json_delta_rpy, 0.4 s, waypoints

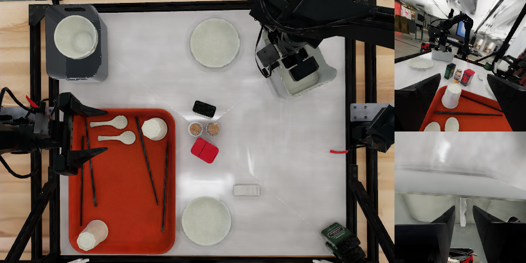R 225 -231 39, 9 -14 -99, 87 50 1, 28. L 11 217 170, 9 -99 -8, -95 -11 30, 79. Camera 6 -9 697, 0 3 -100, -1 -100 -3

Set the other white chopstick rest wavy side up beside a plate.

{"right": {"position": {"x": -0.8, "y": -1.3, "z": -9.0}, "rotation": {"roll": -0.5, "pitch": 0.3, "yaw": 0.0}, "grip": 0.00}, "left": {"position": {"x": 0.0, "y": 0.1, "z": 0.2}, "rotation": {"roll": -0.1, "pitch": 0.0, "yaw": 0.0}, "grip": 1.00}}
